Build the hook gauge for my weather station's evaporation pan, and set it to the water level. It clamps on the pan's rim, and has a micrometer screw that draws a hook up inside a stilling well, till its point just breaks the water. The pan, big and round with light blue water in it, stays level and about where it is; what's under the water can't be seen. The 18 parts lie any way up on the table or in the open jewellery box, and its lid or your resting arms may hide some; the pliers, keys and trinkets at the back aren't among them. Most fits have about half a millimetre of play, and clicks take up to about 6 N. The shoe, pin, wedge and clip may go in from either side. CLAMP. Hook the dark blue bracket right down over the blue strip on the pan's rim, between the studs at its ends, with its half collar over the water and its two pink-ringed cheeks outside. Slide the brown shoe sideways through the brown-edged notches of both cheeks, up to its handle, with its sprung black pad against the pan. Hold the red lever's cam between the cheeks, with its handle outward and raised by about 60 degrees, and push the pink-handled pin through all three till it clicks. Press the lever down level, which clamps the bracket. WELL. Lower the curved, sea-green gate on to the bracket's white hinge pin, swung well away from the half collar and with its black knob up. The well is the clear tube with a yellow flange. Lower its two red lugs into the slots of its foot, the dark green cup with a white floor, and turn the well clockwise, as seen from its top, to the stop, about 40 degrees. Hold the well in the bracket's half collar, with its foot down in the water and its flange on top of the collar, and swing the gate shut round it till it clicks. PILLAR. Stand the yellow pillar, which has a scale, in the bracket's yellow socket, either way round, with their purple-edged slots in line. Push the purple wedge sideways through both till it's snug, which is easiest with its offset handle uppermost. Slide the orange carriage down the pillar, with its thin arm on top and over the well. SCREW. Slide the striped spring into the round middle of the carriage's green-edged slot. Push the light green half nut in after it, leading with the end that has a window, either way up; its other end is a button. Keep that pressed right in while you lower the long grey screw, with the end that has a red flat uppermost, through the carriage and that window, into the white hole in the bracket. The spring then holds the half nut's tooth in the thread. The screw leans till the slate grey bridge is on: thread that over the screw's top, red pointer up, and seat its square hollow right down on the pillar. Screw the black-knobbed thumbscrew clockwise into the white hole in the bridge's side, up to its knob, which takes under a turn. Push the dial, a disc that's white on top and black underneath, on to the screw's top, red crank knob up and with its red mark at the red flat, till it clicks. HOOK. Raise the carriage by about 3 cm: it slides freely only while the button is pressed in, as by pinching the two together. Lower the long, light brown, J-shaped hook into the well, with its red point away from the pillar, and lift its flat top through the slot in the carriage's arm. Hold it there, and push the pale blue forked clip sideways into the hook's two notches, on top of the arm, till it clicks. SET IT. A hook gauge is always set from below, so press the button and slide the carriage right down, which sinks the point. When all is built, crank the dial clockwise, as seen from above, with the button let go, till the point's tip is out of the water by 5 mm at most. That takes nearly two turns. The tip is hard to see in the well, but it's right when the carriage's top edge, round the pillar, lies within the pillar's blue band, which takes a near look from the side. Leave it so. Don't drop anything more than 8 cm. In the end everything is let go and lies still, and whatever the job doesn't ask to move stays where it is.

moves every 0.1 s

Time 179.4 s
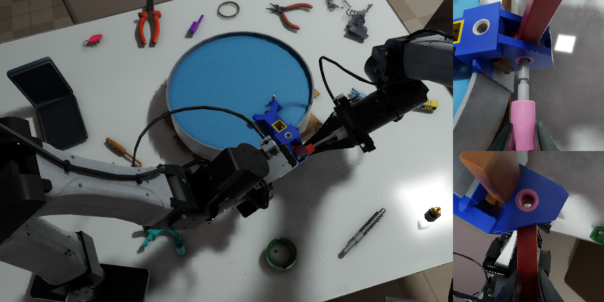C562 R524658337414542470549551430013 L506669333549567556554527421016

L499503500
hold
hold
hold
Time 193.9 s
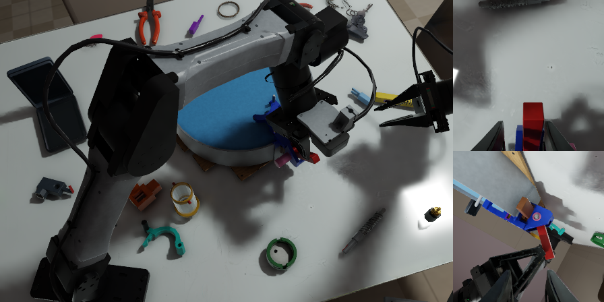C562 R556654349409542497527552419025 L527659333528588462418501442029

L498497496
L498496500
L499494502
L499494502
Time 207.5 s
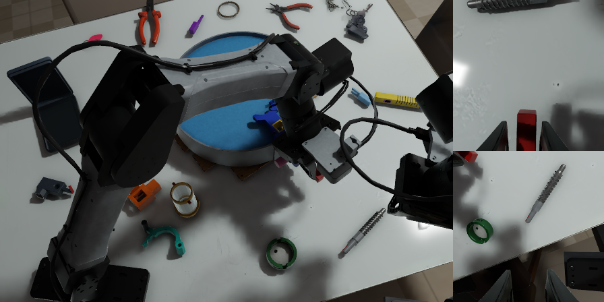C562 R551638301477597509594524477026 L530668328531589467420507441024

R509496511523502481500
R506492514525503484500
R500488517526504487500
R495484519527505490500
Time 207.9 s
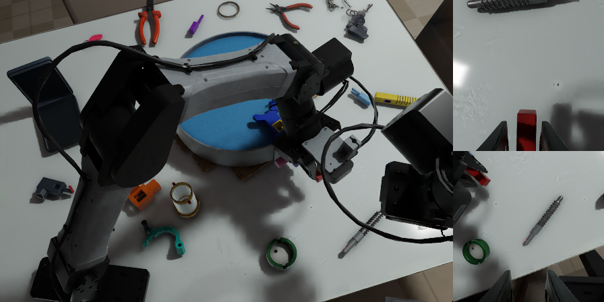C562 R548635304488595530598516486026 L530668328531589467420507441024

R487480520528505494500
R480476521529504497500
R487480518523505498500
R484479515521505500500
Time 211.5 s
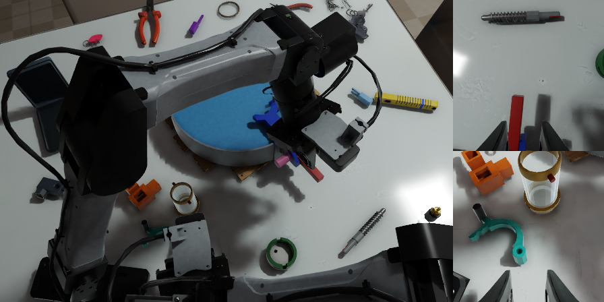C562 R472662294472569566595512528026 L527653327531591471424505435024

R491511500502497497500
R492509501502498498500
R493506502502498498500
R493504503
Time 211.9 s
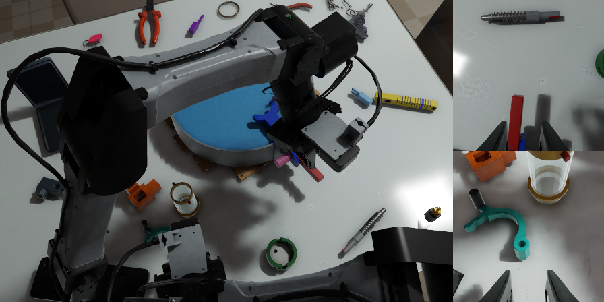C562 R470667293473571565595509531026 L527653327531591471424505435024

R493503504503499499500
R494504505503499499500
R495504505
R496502505
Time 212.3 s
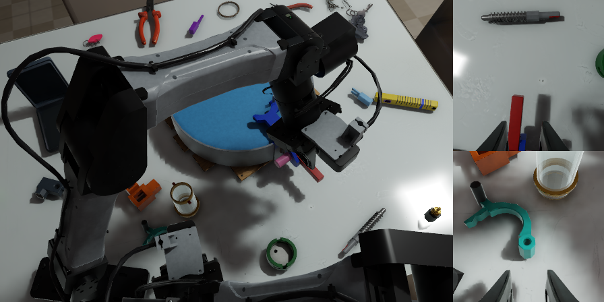C562 R469670292472572564594508532026 L527653327531591471424505435024

R497499505503500499500
R498498505503500499500
R498497505503500500500
R499497506503501500500
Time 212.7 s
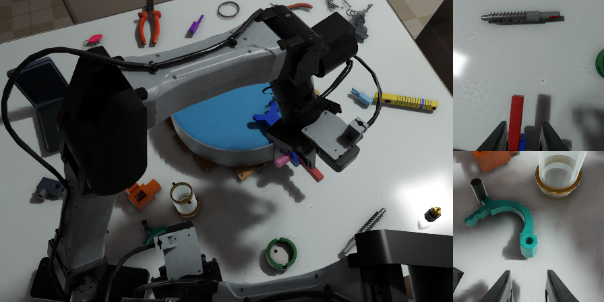C562 R468671292472572563594508533026 L527653327531591471424505435024

R499496506503501500500
R499496505503501500500
R499497504503501500500
R500498503
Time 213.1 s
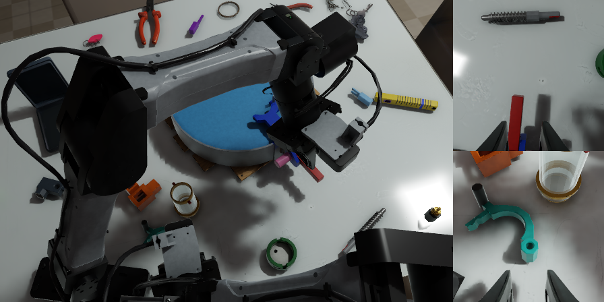C562 R468670293472572564594508532026 L527653327531591471424505435024

R501499502
hold
hold
hold
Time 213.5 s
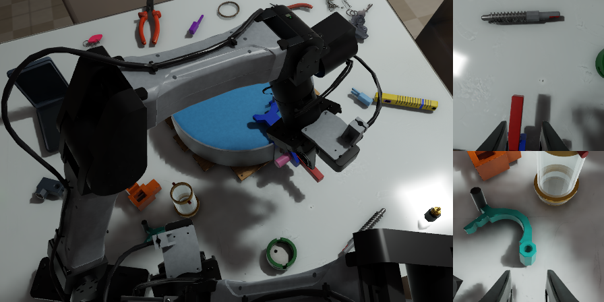C562 R468670294473571565595507532026 L527653327531591471424505435024

hold
R498505504500500500508
R496509508500500500508
R496512510
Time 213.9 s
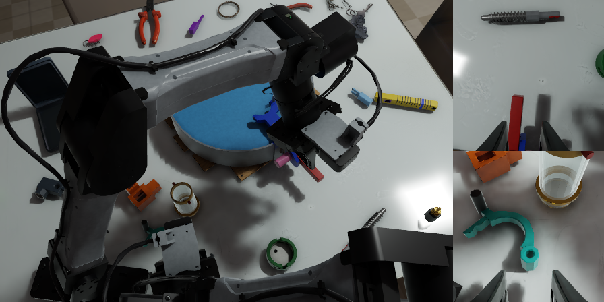C562 R467671295473570566595507531033 L527653327531591471424505435024

R497511509
R498507505
R497506504
R497506504
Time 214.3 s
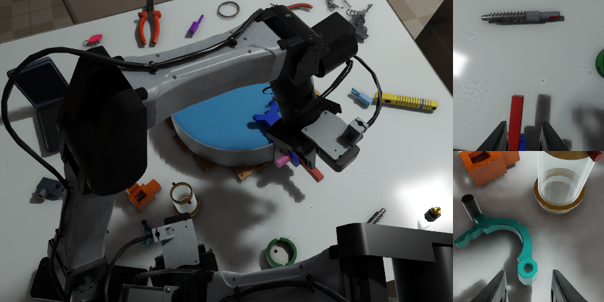C562 R466673298473570566595507531033 L527653327531591471424505435024

R497508505
R497508504
R497508503
R497505501
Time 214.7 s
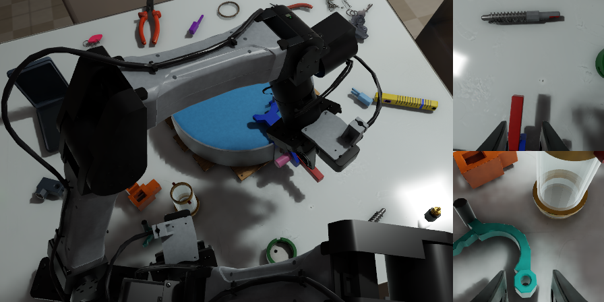C562 R466675300474569567595506531033 L527653327531591471424505435024

R498504499
R497502498
R497502498
R497502498
R498502498
R498502498
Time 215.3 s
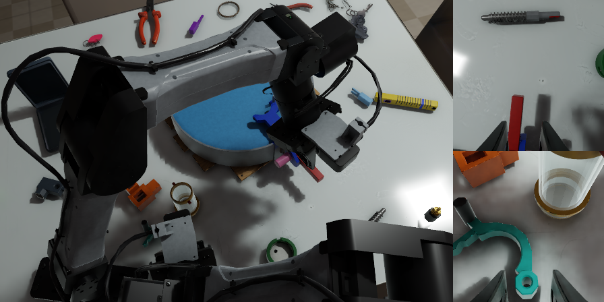C562 R466676300473570566595506532033 L527653327531591471424505435024

R499502499
hold
hold
hold
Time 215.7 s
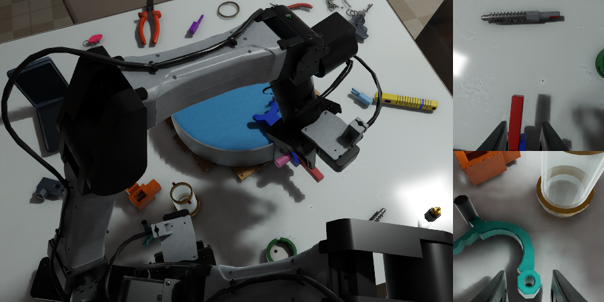C562 R465676299473571565595507532033 L527653327531591471424505435024

R500500500500500500472
R500500500500500500472
R500500500500500500489
R500500500500500500492
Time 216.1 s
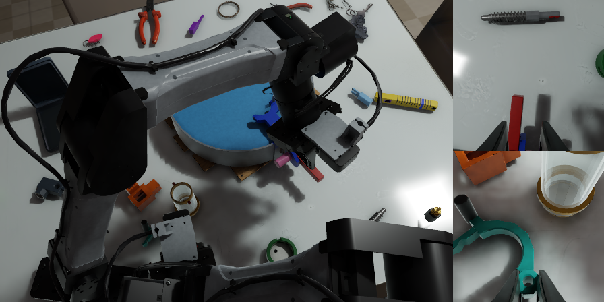C562 R465676299473571565595507532014 L527653327531591471424505435024

R500500500500500500492
R500500500500500500492
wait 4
R502490499 L491495511500495501500
R503481497 L482490521500490501500
R503474497 L478486528500487501500
R509465492 L473480532501484501500
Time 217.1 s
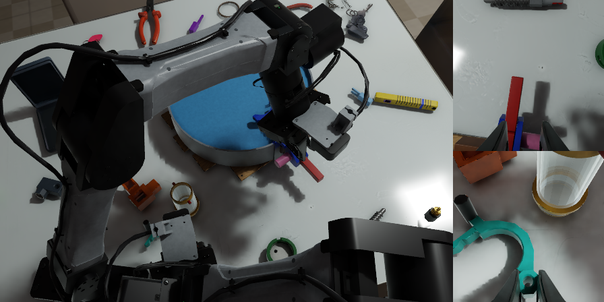C562 R467675299476572565595503532014 L522653332530591471429501430024

R514457488501500505490 L471475531502483500500
R514453485501500507490 L473471528503484499500
R522453488502503507490 L471470527503483499500
R527457492503504505490 L469472526503483500500
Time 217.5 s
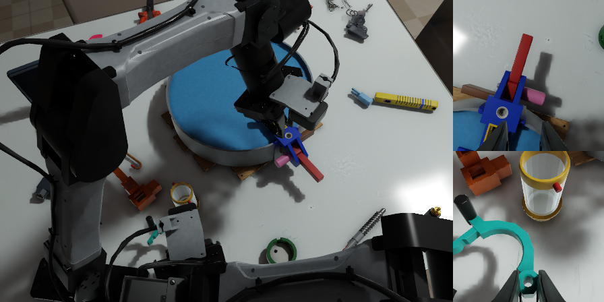C562 R472664297475572565595505531014 L513648341533591476441500419024

R529459497504506505490 L470473525503483500500
R526457506505509506490 L468473523503483500500
R524457514506511506490 L467473522503482500500
R521458518506512506490 L467473520503483500500
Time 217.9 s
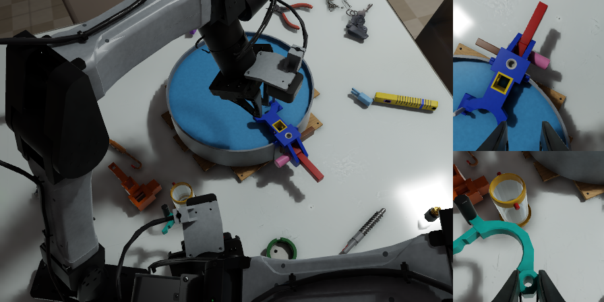C562 R479656298479570568597504526014 L505643348534592481453500412024

R514457527507514508490 L465474519503482501500
R508455536508517510490 L464475518502482501500
R506457537508517510490 L466476516503483501500
R505464539508516509490 L466475515503483500500
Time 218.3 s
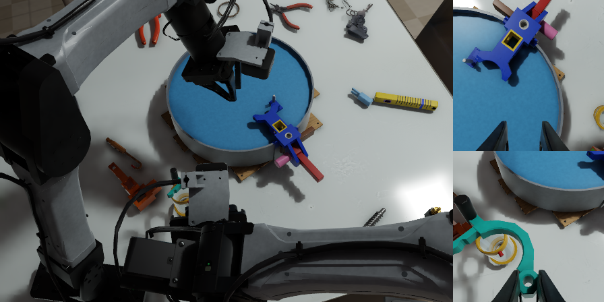C562 R482646308487566574599506512014 L494639354535593486468498405024

R505472541508516507490 L465474513503483500500
R505480540507516504490 L465475512503483500500
R505486541507515502490 L464475511504483501500
R504489540507515502490 L465476509503483501500
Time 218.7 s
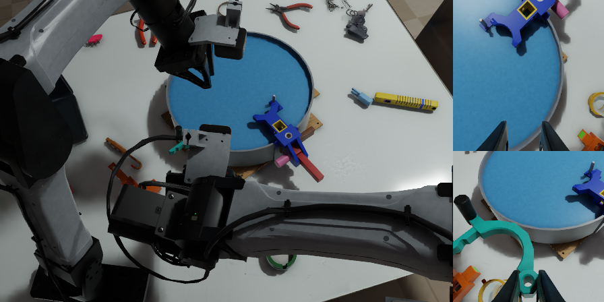C562 R482640323497562579599511495014 L482634358535593492485497401024

R505489539507514502490 L466477507503484501500
R505490527506510502490 L476480506504487500500
R506492522505508502490 L486484503504492500500
R505493519505507501490 L493487500503495500500
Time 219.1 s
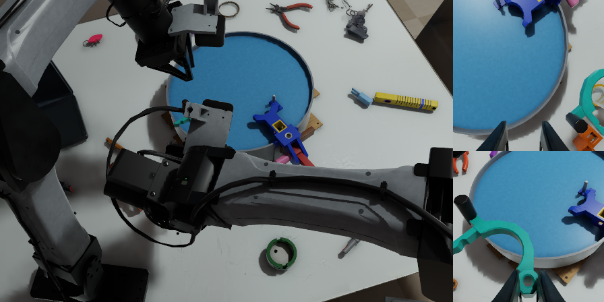C562 R482639332504559581598513486014 L475631359535594496495497400024

R504494520504508501490 L495489500503496500500
R505495517504507500490 L496489501503496499500
R505495514504506501490 L496489501503497499500
R504494511504505501490 L496489500503497499500
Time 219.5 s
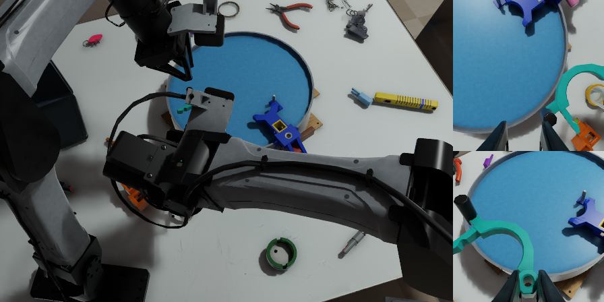C562 R483639337508558581597513481014 L475631359534594496496497400024

R504494511504505501490 L496490501503497499500
R504494511504505500490 L497493500502498500500
R504495511503505500490 L498498500
R504495509503504500490 L499501501
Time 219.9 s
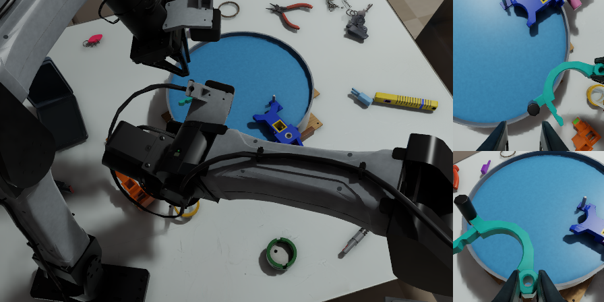C562 R483639341511557581596514478014 L474628360535594500498500400024

R504495506503503500490
R504495503503503500490
R503495502503502500490
R503495502503502500490
R503495501503502500490
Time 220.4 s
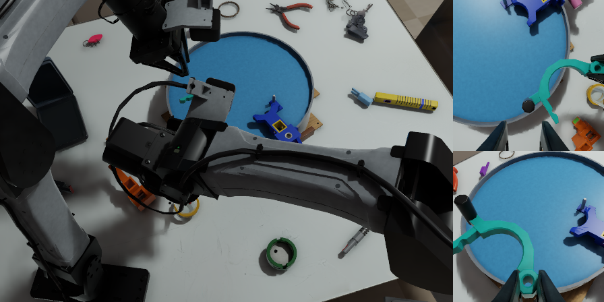C562 R483639341511557581596514477014 L474628360535594500499500400024

R503495501503502500490
R502496501
R502497500
R501498500
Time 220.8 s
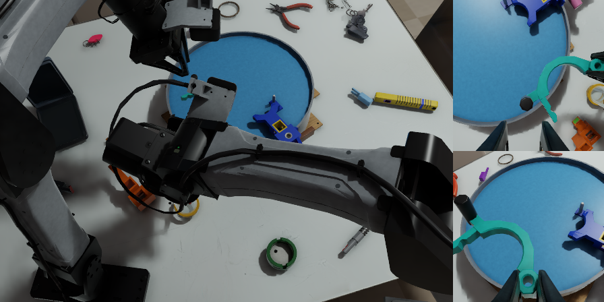C562 R484638342513555583596515476014 L474628360535594500499500400024

hold
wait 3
L504508499
L506513499500501500500
L507518497
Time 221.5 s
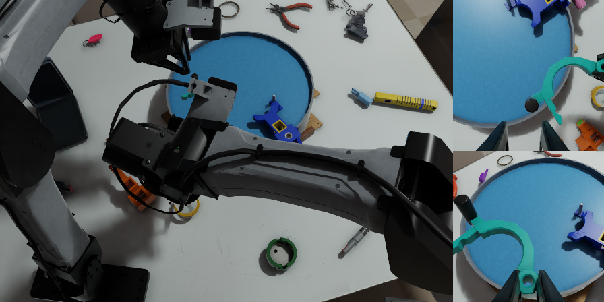C562 R484638342513555583596515475014 L475629361536593501499502400024

L506520493498502501500
L505515492498502501500
L506512492
L506512492
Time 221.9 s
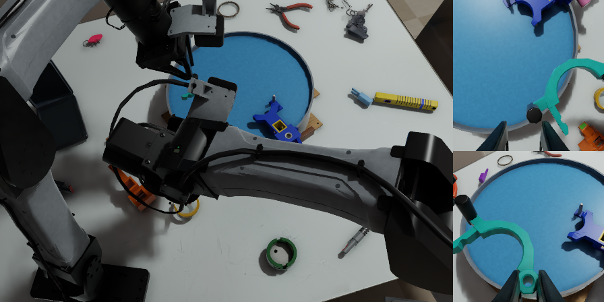C562 R484638342513555583596515475014 L475632361535594501498502400024

L506513492
L506513492
L506512492
R499497500 L506511492
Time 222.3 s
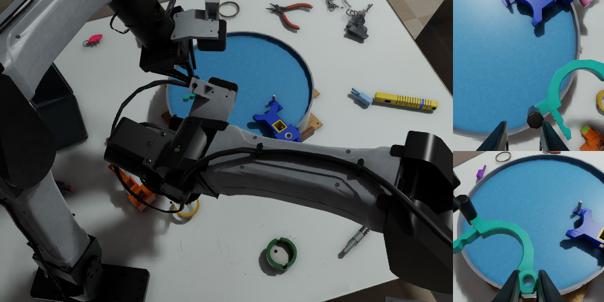C562 R484639342513556582596514475014 L476634361535594501498501400024

R499496500 L505509491
R499495501 L505508491
R500495501 L505507491
R500495501 L505507491
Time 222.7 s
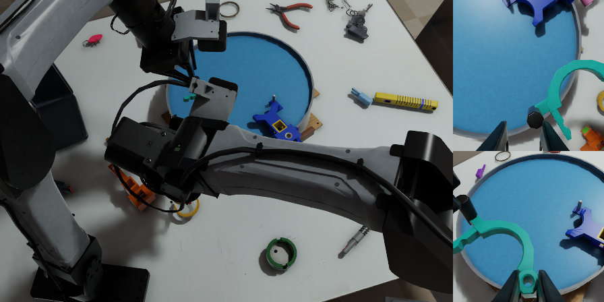C562 R485639342513557581596514475014 L476635361535594501498502400024

R500495501 L505507491
R500495501 L504507492
L502503496
R500502498
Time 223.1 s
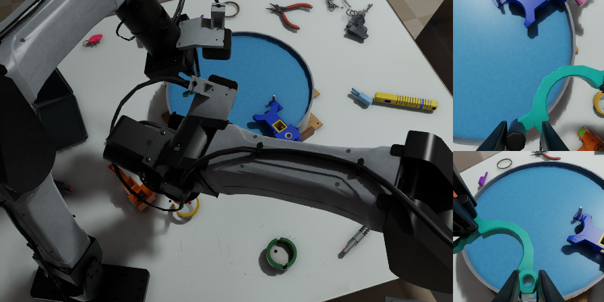C562 R484637343514554583596515475014 L477637359534594499497500400024

R500502498
R500502498
R500501498
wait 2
L500498500
L500498500
L500498500
L500498500
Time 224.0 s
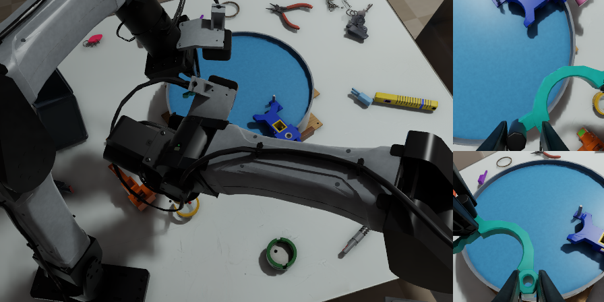C562 R484638342513554583596515475014 L477637359534594499497500400024

L500498500500500500476
L500498500500500500476
L501498498499500499490
L500498499499500499490
L501498499499500499490
L501498499
L501498499
L501498499
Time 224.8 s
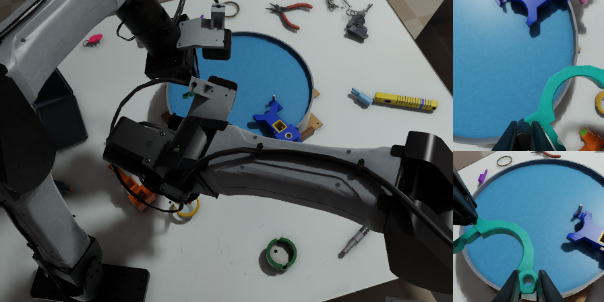C562 R484638342513555583596515475014 L477637359534594500497501400011

L502498499
L502498499
L502498500
L502498500
L503497500
L503498500
L502498500
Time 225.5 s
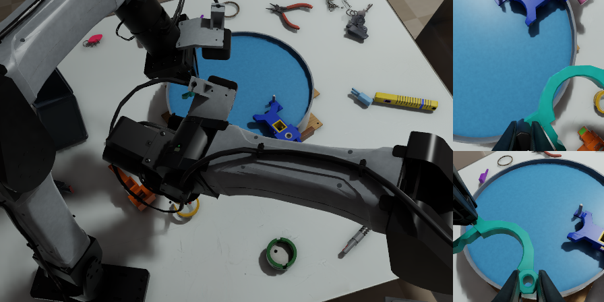C562 R484637342513555583596515475014 L477637359534594499497500400011

L502499500
L502499500
L502499500
L502499500
L502499500
L502499500
hold
R500502500
R500502500500500500514
R500502500499500500509
R500502500499500500505
R500503500 L497502503
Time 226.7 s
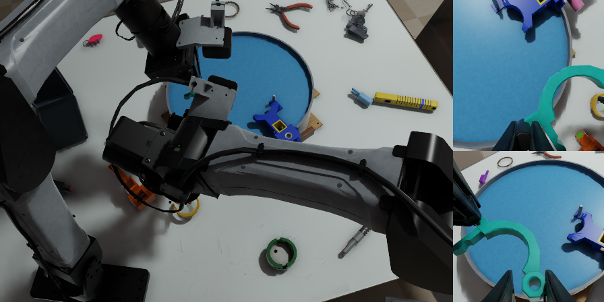C562 R484637342513554583596515475023 L478636359536593498496499400011

R499502499 L497502503
R499502499 L497502502
R500502499 L497502502
R500502500 L497502502
R499502500 L497502502
R499502499 L498502501
R499502499 L498502501
L498502502
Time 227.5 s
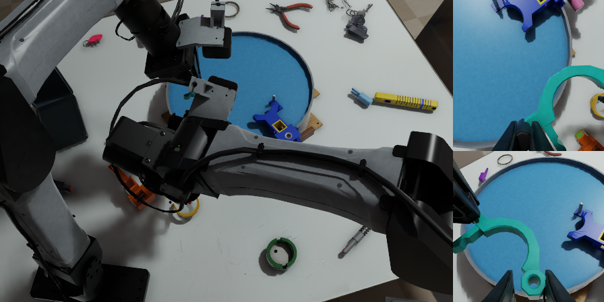C562 R484637342512555582596515475023 L478636358536593498497499400011

L497502502
L497502502
L498502501
L498502501
L498502501
L498502501
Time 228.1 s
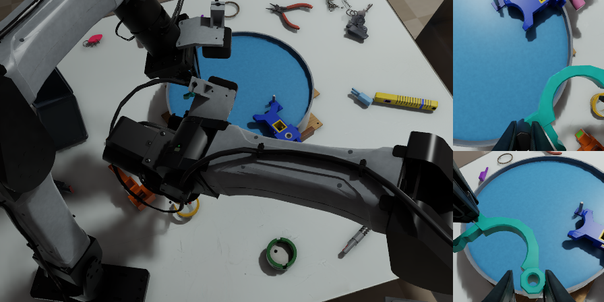C562 R484638342512556582596515475023 L478636359536593498497499400011

L498501501
hold
hold
R499495493
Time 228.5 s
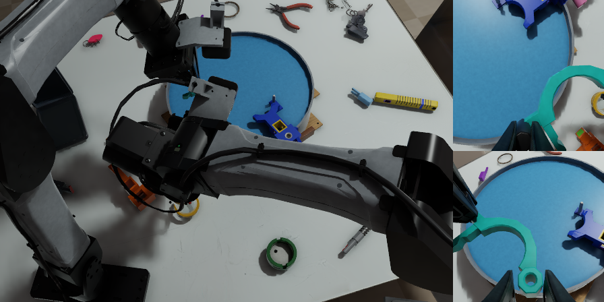C562 R484638341513556582596514475023 L477636359535594499497499400011

R497490485
R494487485
R492488487503500503500
R494492491503500502500
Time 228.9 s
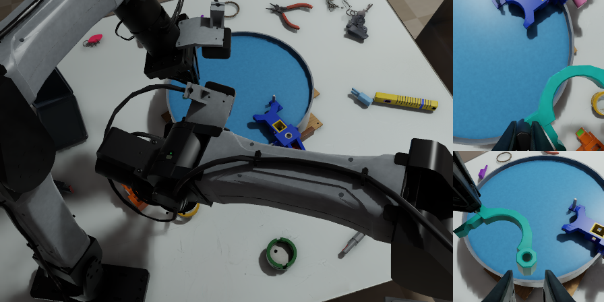C562 R484635337513556582596513475023 L477636359535594499497499400011

R496493493
R496492493
R495491492
R496494495
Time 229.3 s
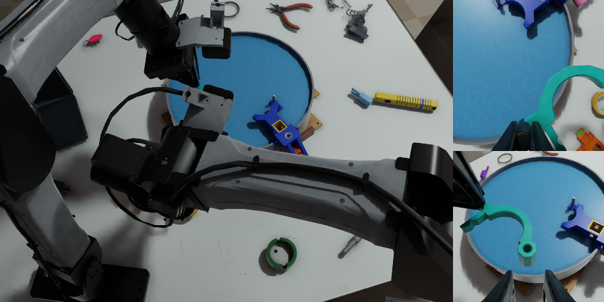C562 R483634335513556582596514475023 L477636359535594499497499400011

R496496497
R498498499
R498498499
R498498499
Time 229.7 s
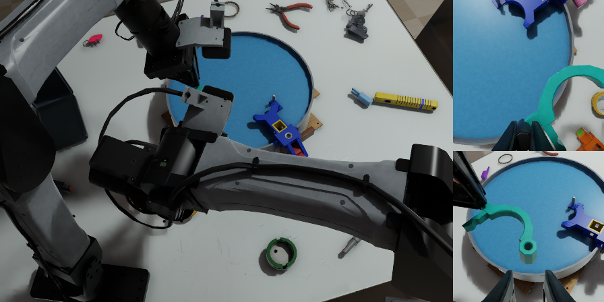C562 R483633334513555582596515475023 L477636359535594499497499400011

R498498499
R498498499
R498498500
hold
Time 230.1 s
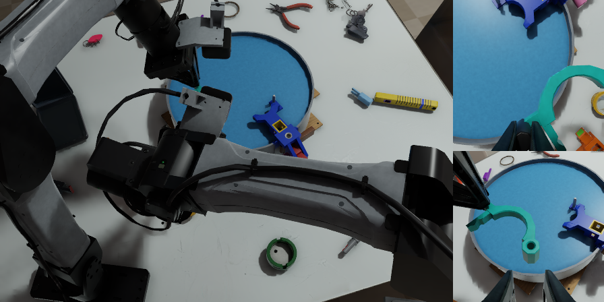C562 R483633334513555583596515475023 L477636359535594499497499400011

hold
hold
hold
R509508510499501501500 L510503510501498499490
R518514520498502503500 L519505521501497498490
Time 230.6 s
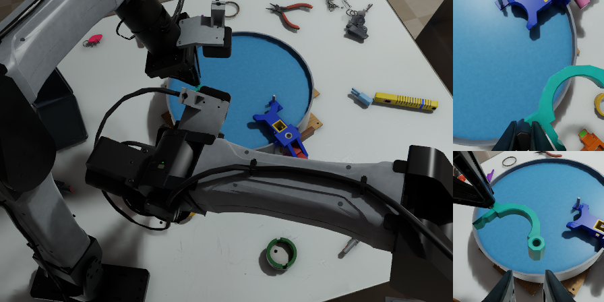C562 R482634335511554583595518475023 L478637361535594500497501400011

R529521526497503501500 L526507529500495497490
R531511522496503500500 L521506521499495497490
R532502520497502502500 L522505520499494496490
R532501519498500505500 L526503523500494495490
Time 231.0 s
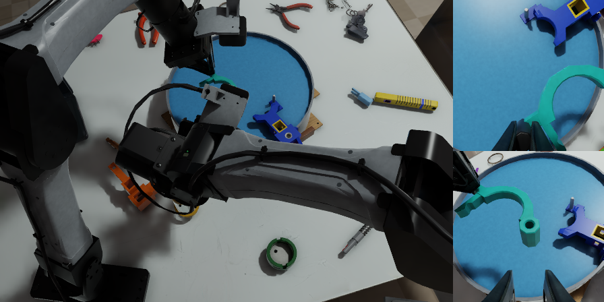C562 R488642343514555582594518471023 L484640369537593502501502400011

R538506522497501505500 L532505528500493494490
R534505517496501502500 L525505518498494495490
R534507514497500502500 L526507517498494495490
R533507512498499504500 L528505519499494494490
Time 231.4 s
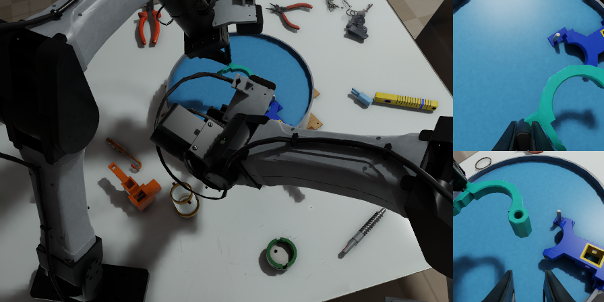C562 R496646349515556581592522469023 L490643376539592505505503400011

R536506513498499503500 L530506520499494494490
R534504512498499503500 L526508516497495495490
R524501506 L519504510497496495490
R515497501 L515506506498497496490
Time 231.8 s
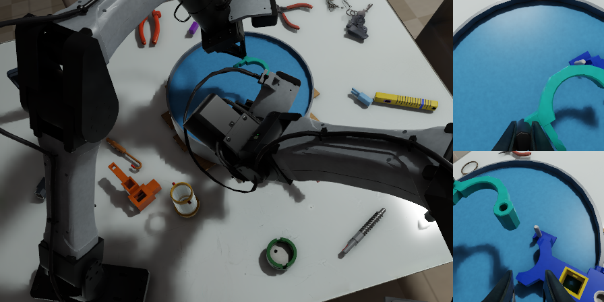C562 R505650353514557581591524467023 L497646383541591507509503400011

R508494499 L512507503498498496490
R507492500 L511510502498498496490
R507492500 L510514499497498497490
R507492500 L507515495495499498490
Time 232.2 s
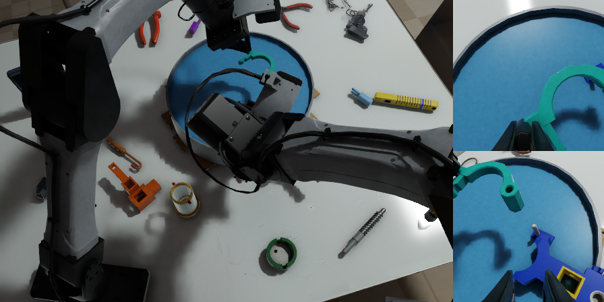C562 R506650353513558580592523468023 L499647386544589511511507401011

R506493501 L505518492494499500490
R504497500 L505518493494499500490
R502501500 L504520493494499500490
R501502499 L503520492494499500490
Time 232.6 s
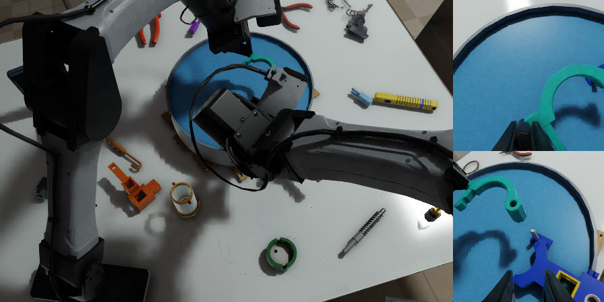C562 R507648353512558580592525469023 L500649386544589510511506401011

L503517492495499500490
L503513492495499499490
L503510493495499499490
L503509493495499499490
